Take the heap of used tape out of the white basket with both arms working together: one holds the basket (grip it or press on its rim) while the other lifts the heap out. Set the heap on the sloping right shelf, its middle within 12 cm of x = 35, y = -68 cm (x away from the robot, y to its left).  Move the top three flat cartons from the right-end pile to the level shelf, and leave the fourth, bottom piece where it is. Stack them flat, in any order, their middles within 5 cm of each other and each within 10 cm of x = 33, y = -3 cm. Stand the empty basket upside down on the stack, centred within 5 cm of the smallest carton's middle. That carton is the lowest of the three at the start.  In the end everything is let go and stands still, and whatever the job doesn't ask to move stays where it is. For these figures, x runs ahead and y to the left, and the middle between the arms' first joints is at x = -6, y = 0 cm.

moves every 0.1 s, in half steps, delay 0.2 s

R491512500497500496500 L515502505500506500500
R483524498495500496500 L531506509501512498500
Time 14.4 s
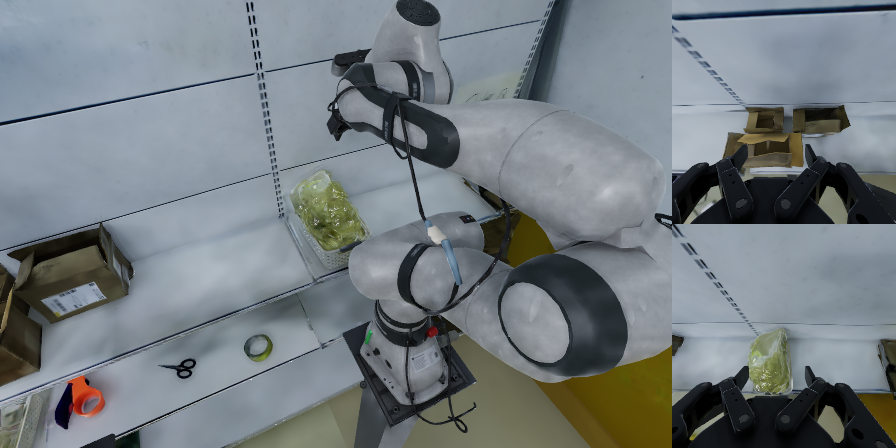C547 R509627439475587542589503546089e568577299 L313623342475586544590504543089e400577217

R468546498493498492500 L562512519504524497494
R459556498492498489500 L578516522504530497494
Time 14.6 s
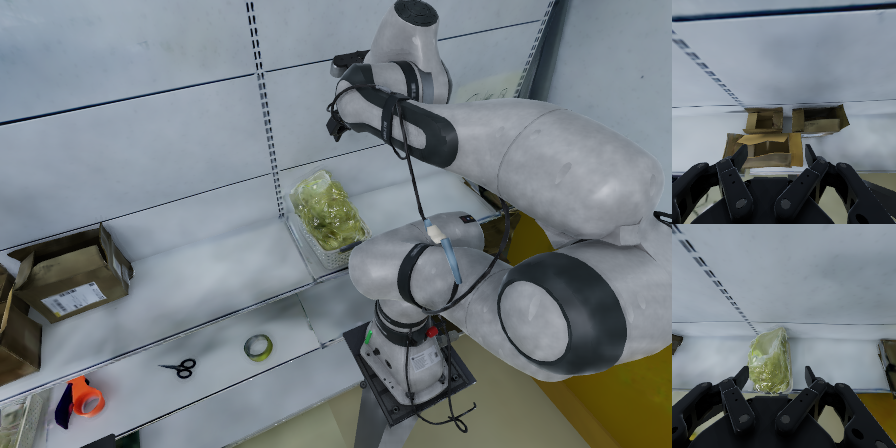C547 R509628439476588542589503546089e568577299 L314623342475586545591504542089e399577217

R450568498488498488500 L603522530504540495490
R447568499489498486500 L615522533504546497495
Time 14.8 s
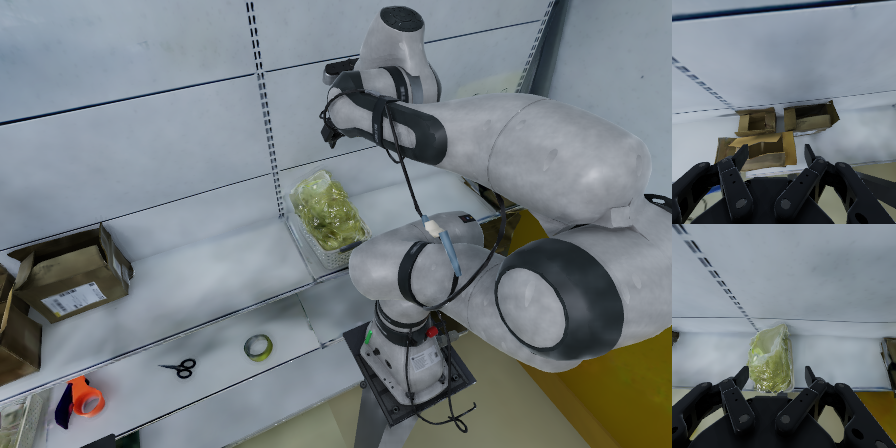C547 R505634438479590538588501547089e566573303 L322624345481586548595503531085e396580212

R450564498488498488500 L627524537504548495490
R453558497490500489500 L624524538504548495494
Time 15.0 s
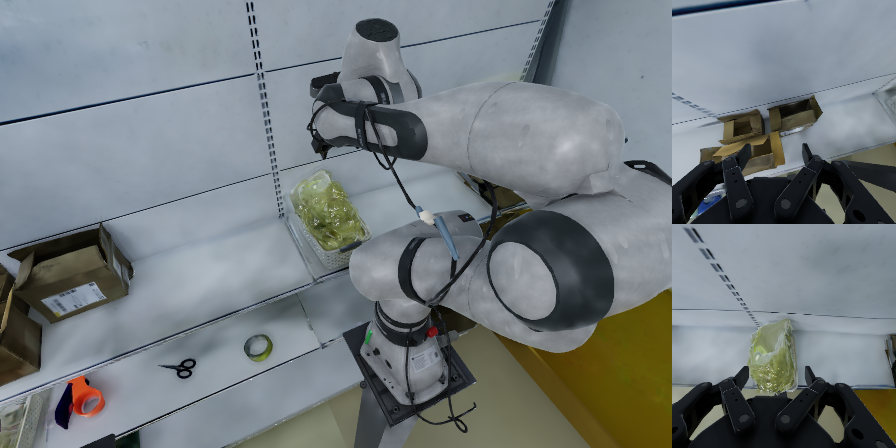C547 R501639438482592535588499547089e564569307 L330626347487586550598502520082e393582209

R462548500491500491500 L626524539505548494489
R467542500493498492500 L625524540505548494494
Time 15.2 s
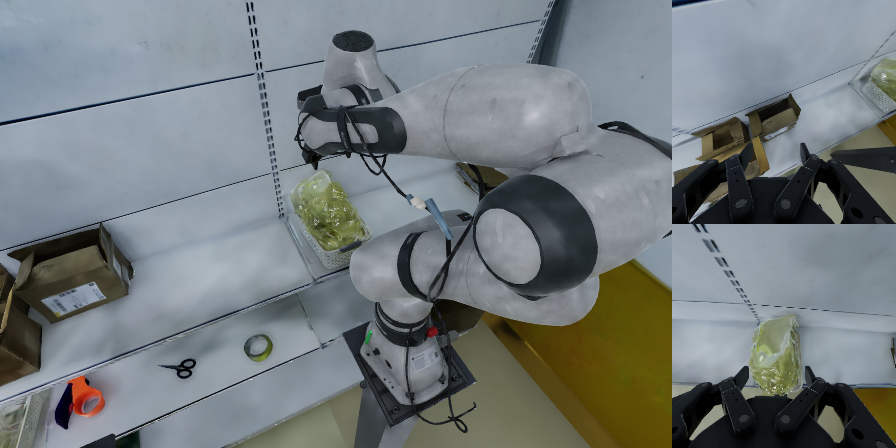C547 R495648437488595530588496548089e560562315 L347629351501585553600501497074e382583204

R478528500494498495500 L625524540504550495490
R480520499495500496500 L623524540504550495494
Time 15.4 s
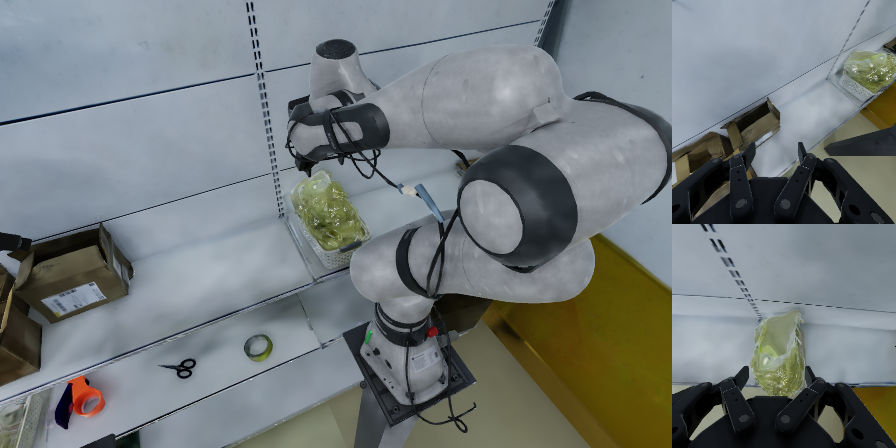C547 R492653437491596527587495548089e557559319 L356630354509584553599499484070e375583203

R491508500 L623522540504548495489
R496502500 L625522540504548495494
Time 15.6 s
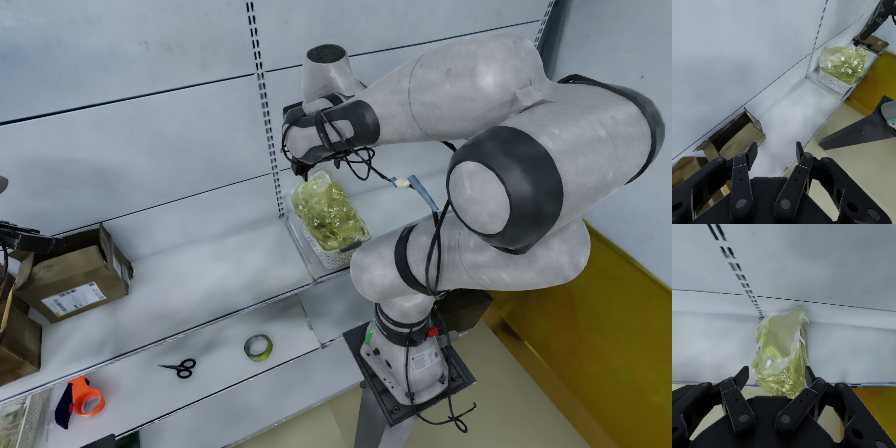C547 R490657437493597524587494549089e554556324 L373634359523583551592499461062e363577207

L625522540504550495490
L625522540505550494494
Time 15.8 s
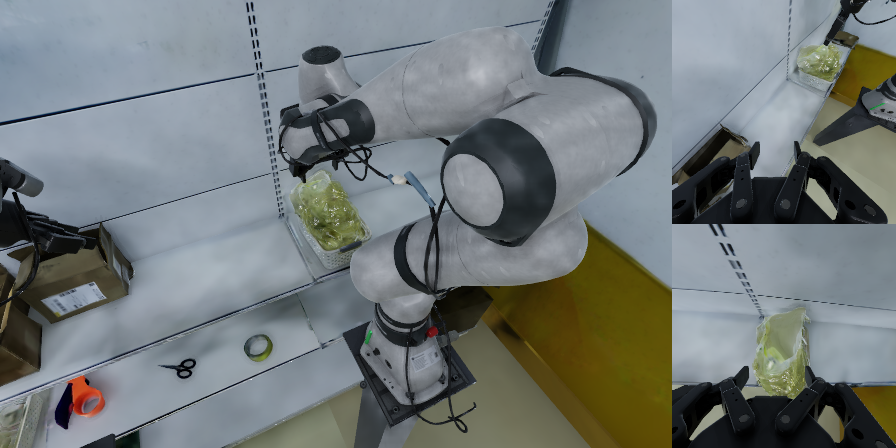C547 R489657437494597524587493549089e553555325 L386636363533582547583499444055e353570215

L623522540505546494490
L621522539504544495494e491446638
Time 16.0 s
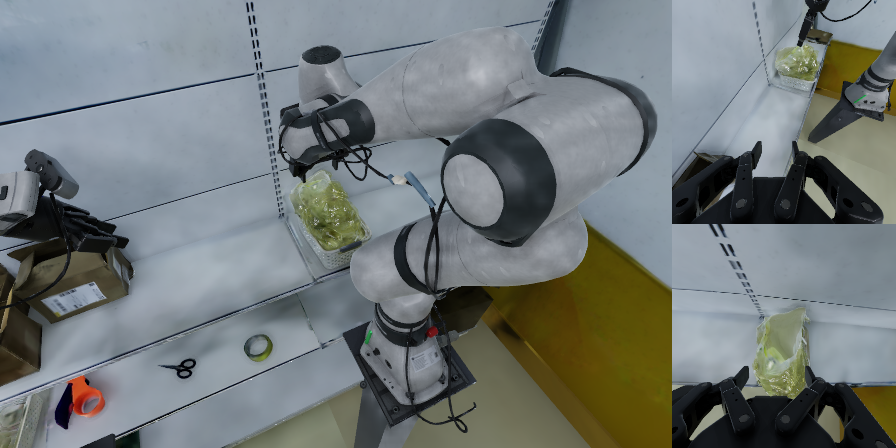C547 R489657437494597524587493549089e553555325 L399639366543580541571499430049e346563227

L617526539503538495490e516456637
L613530541503534493494
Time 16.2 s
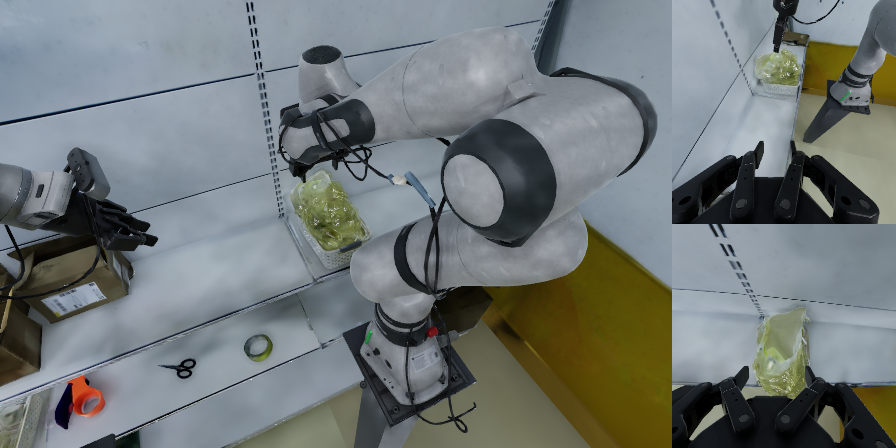C547 R489657437494597524587493549089e553555325 L409641369549579537561499421045e343558238

L609536537505528494491
L607540536505520494495
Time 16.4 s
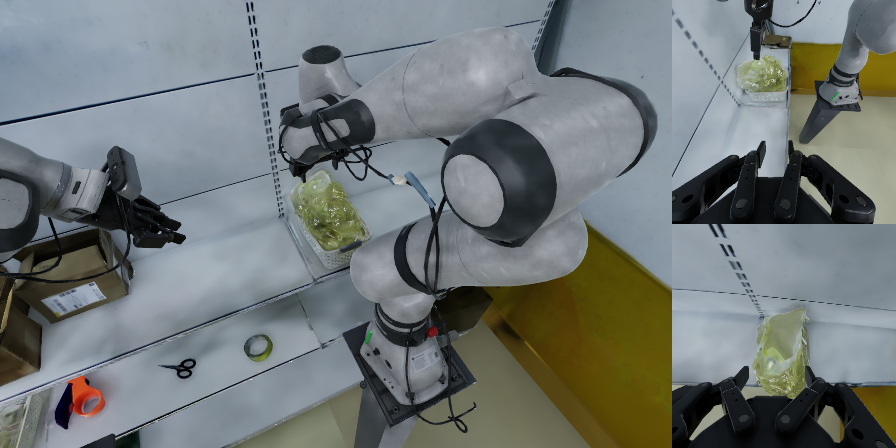C547 R489657437494597524587494549089e553555325 L421644373555578529548499413039e344553252

L595538533503514493494
L585538530503510493500
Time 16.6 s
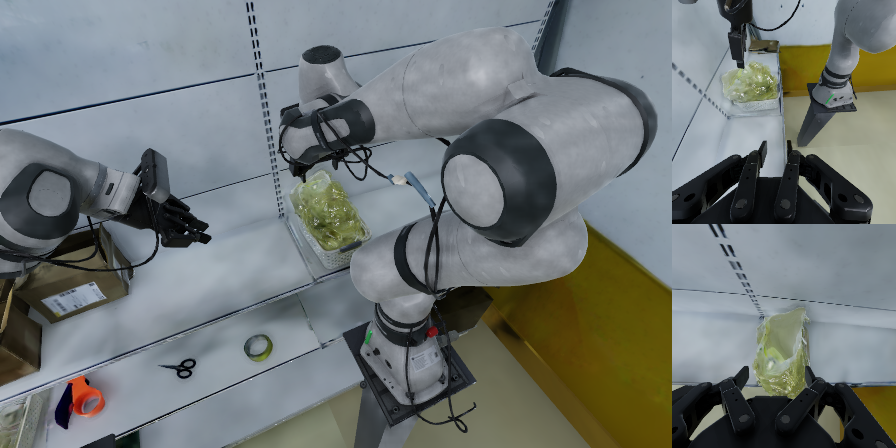C547 R489657437494597524587494549089e553555325 L433648376559577524538500408035e348550265

L573534529503506493500
L571534523503502493500
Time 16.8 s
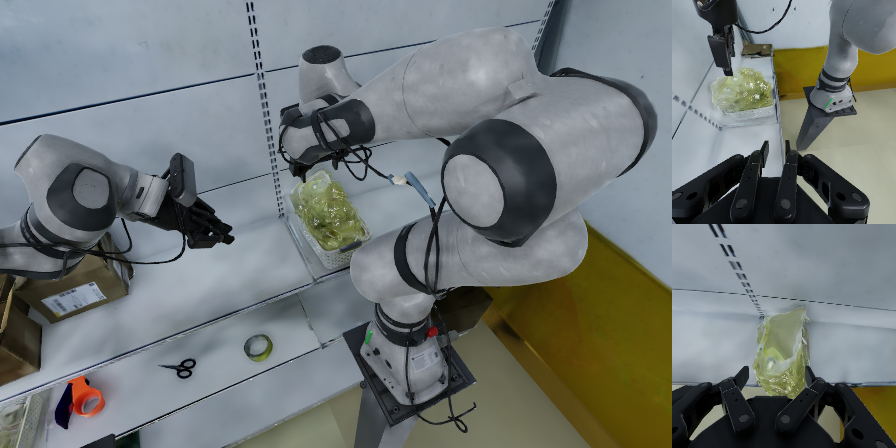C547 R489657437494597524587494549089e553555325 L446653380563575522532500405030e358549276

L566536523503500493500
L566538523503498493500
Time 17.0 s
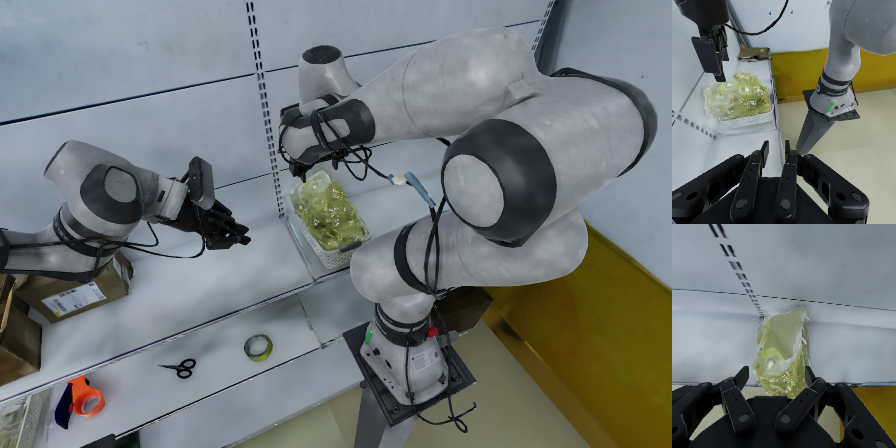C547 R489657437494597524587494549089e553555325 L451656382564573521531501405029e364549280

L566540525503496493500
L566544523503494493500
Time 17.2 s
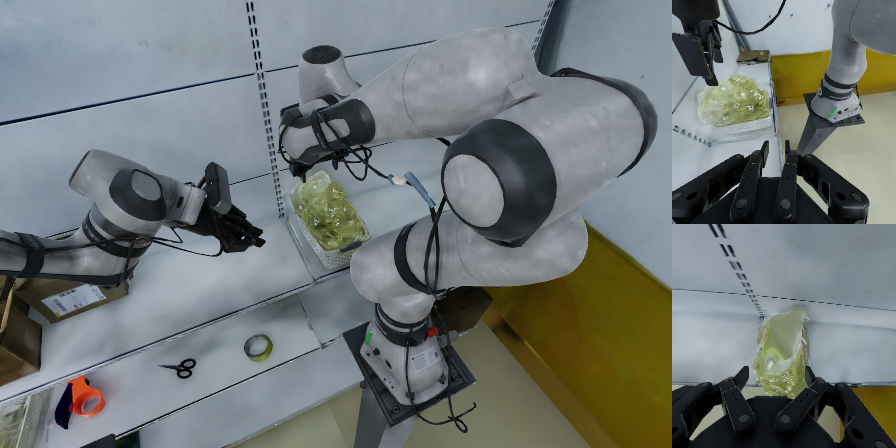C547 R489657437494597524587494549089e553555325 L460661385566571522531501405029e375551284

L569546522504492491500
L571546523504490491500
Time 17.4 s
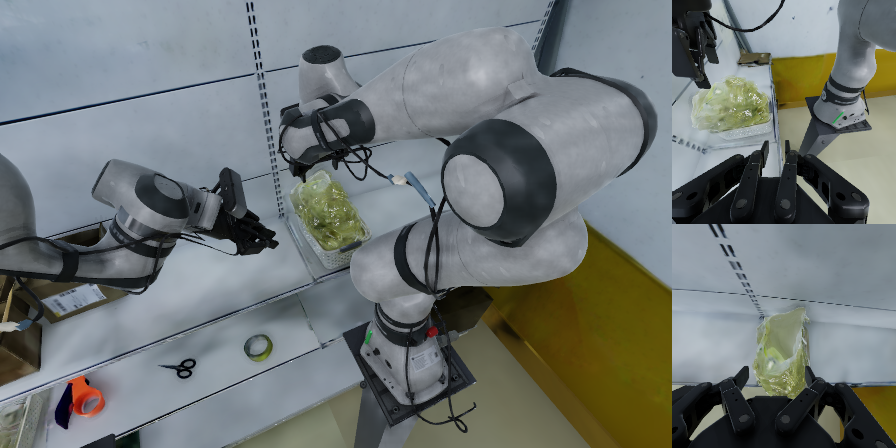C547 R489657437494597524587494549089e553555325 L467665387568569524533501405029e383553287

L575550525504488491494
L578552527504488491494
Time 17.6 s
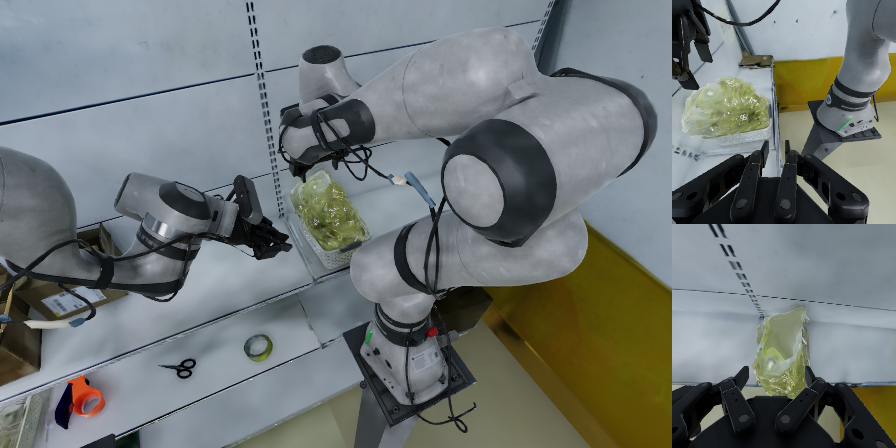C547 R489657437494597524587494549089e553555325 L472669388569568526535501406029e390555289

L574552527505488494500
L569548527505490494500
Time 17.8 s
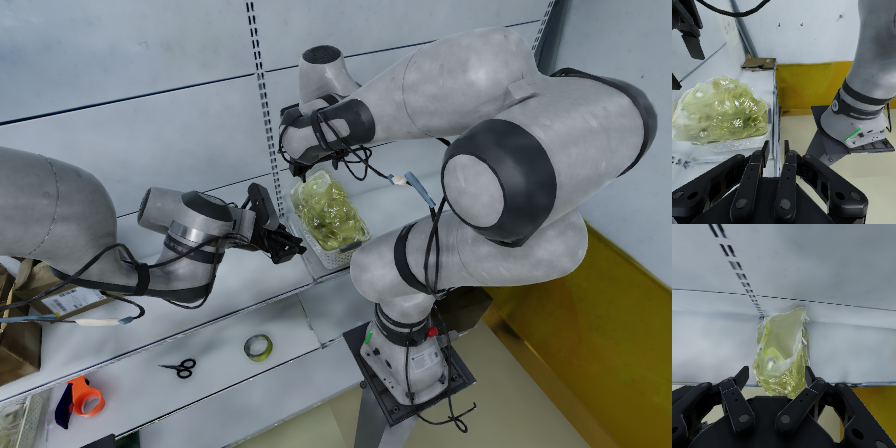C547 R489657437494597524587494549089e553555325 L482675391570564531539501408025e400560292

L558540522503490493500e547544523
L549534519503492493500e536538522
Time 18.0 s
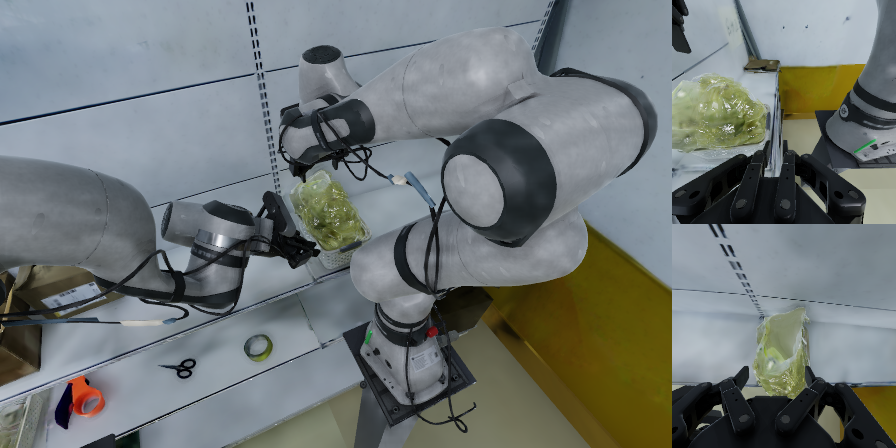C547 R489657437494597524587494549089e553555325 L488680393570563533542501409023e406564294

L531522515502494496500
L522514510
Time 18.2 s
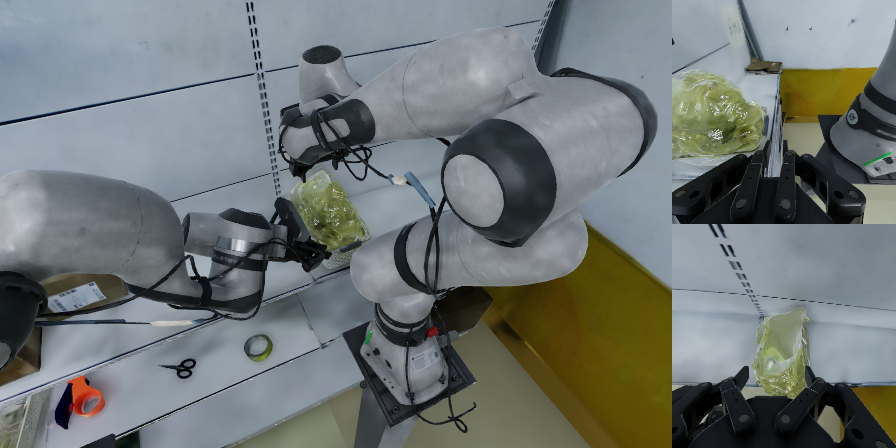C547 R489657437494597524587494549089e553555325 L496685395571560537546501411023e413570297

L512508503
L504502502
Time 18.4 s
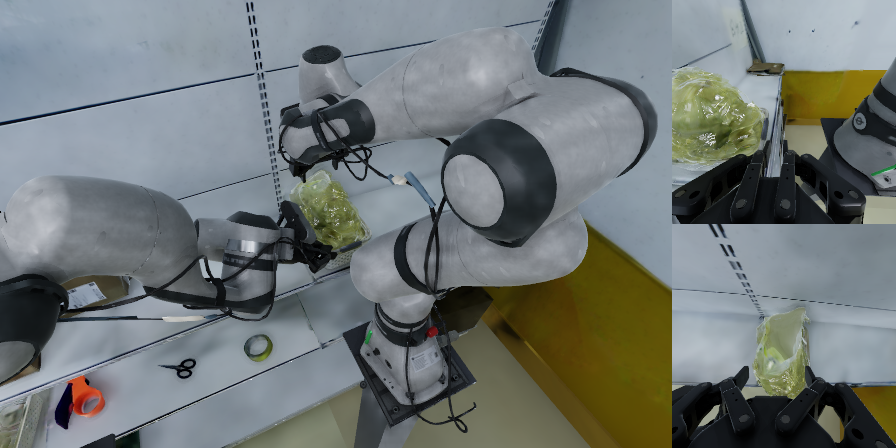C547 R489657437494597524587494549089e553555325 L498687397571559539547501412023e415572298

hold
hold
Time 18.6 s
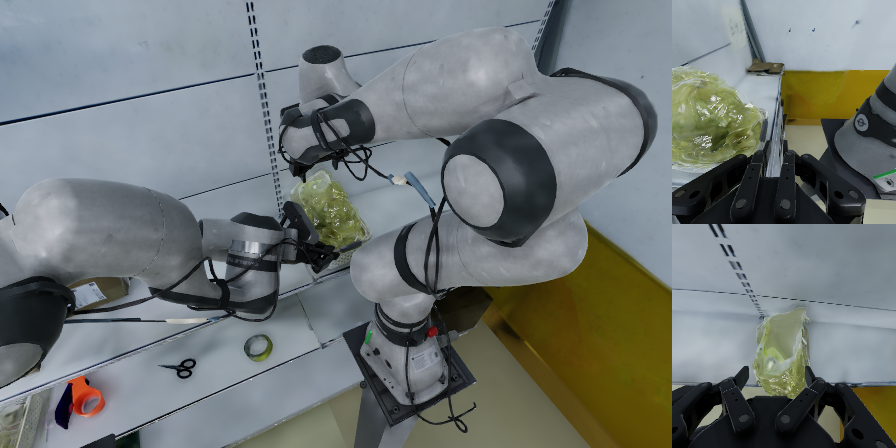C547 R489657437494597524587494549089e553555325 L500688397571559539547501412023e416573298

R498510504 L503508512501498498500
R496522509 L507514526
R492542516 L516524545
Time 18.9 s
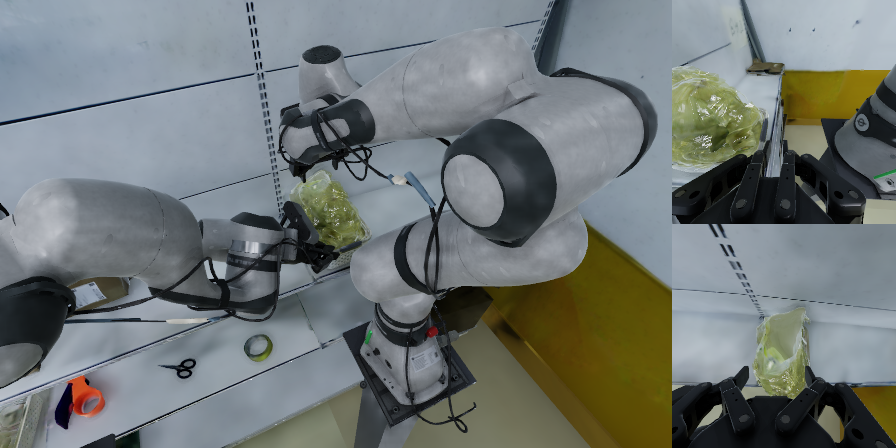C547 R489657437494597524587494549089e553555325 L500688397571559539548501412023e416574299

R491552522 L518526555
R493548519 L515528543
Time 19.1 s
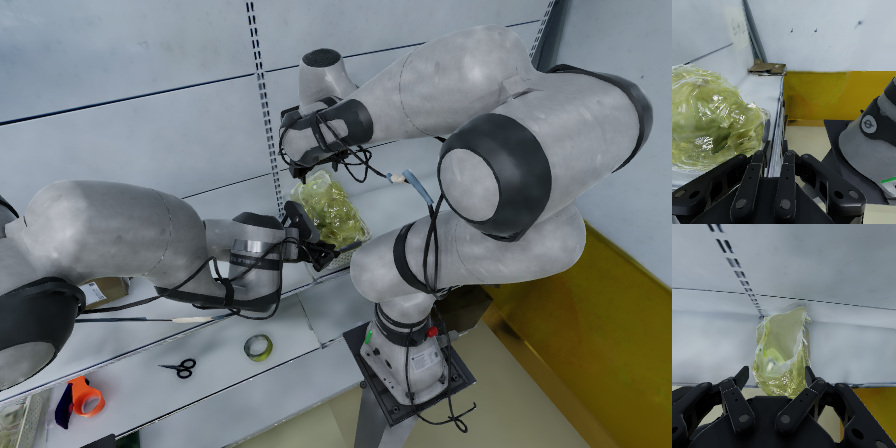C547 R488660438493597524587494549089e552554327 L501689401571558540548501412023e418576300

R494540517 L511530528500498500500
R495536511 L506532510
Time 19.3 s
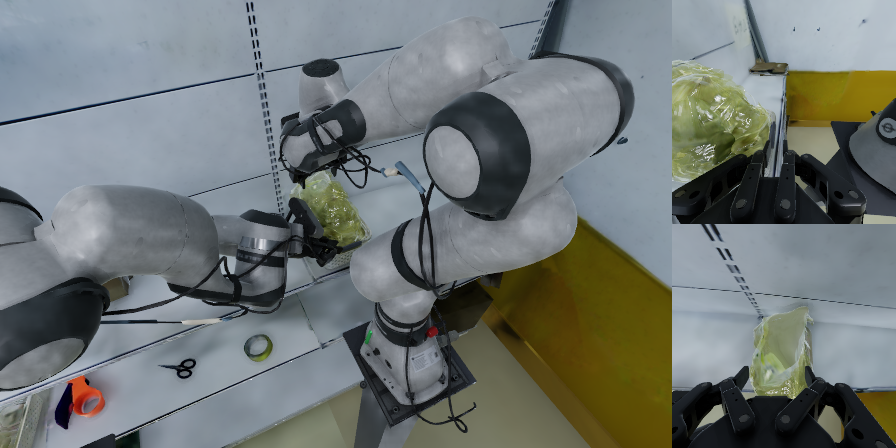C547 R488666440493597523587494549089e549552332 L502692406571558540548501413023e420580303

R497538512 L505532507
R497530510 L500530504
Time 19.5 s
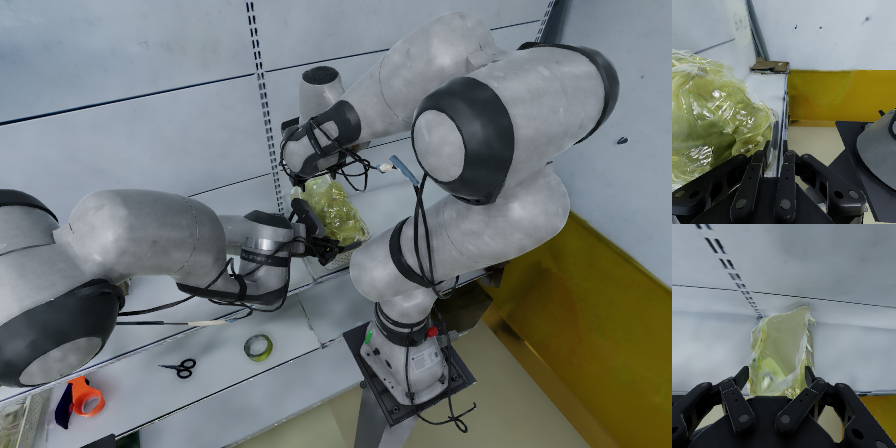C547 R487668441493597523587494549089e547551335 L503695408571559540549501413023e421583305

R496522509 L500524504
R497510505503502499460 L500512504500500500476
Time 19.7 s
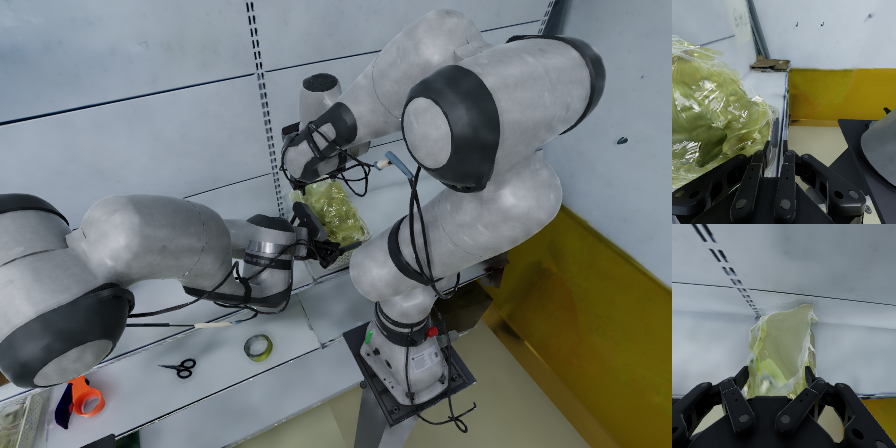C547 R487672441493597523587494549089e545550338 L503698408570559540549501413023e423585305

R499506502503502499460 L503504504500500500476
R500502500500500500460 L502500501500500500480
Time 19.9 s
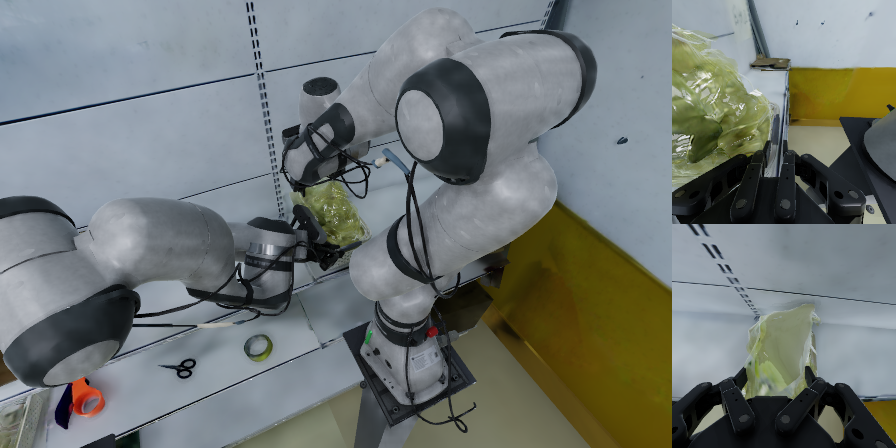C547 R487675442493597524587494549088e543550341 L503701409570559540549501413022e424587306

R501506498498500499460 L504500497500502500490
R499506497498500499460 L504500497500502500490
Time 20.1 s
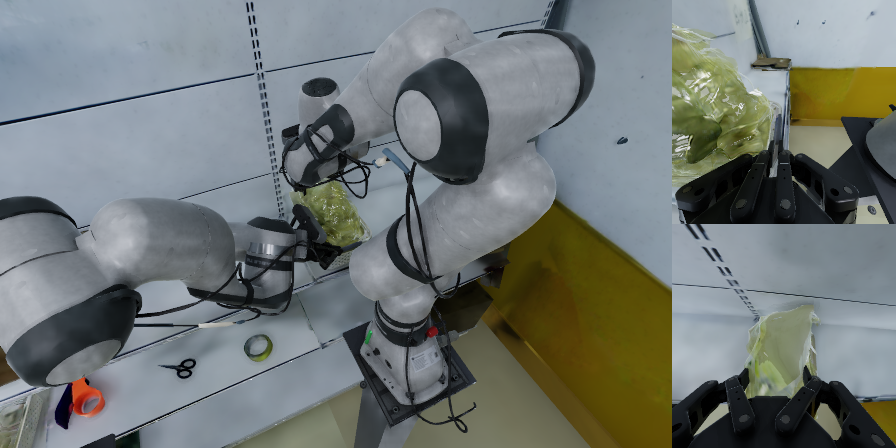C547 R487675443493597525587493549081e543550341 L503701409570559541550501413010e424587306

R499506497500500500460 L504500497500500500490
R499504497 L504500497
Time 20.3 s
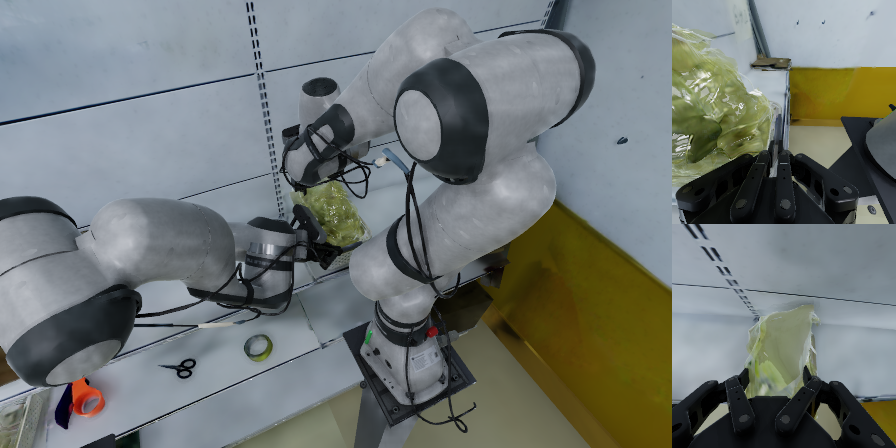C547 R487675443493597524587494548081e543550341 L503701409570559540549501413010e424587306

R499504497
R499504497
